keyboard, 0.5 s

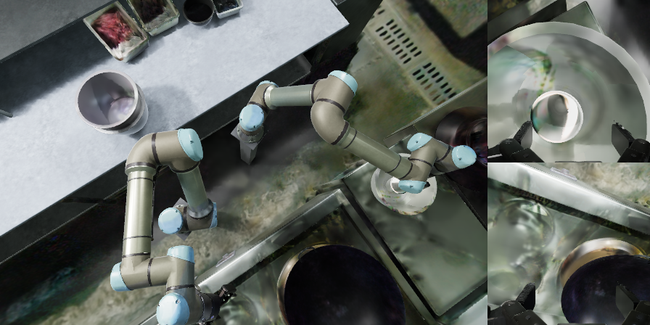R -59 936 -336, 39 88 -27, 61 -3 79, 88. L 774 1156 145, 1 99 -10, -5 10 99, 88. Camera 1348, 0 98 18, 100 0 0

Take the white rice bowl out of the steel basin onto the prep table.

L> d8 f29 w5 x27
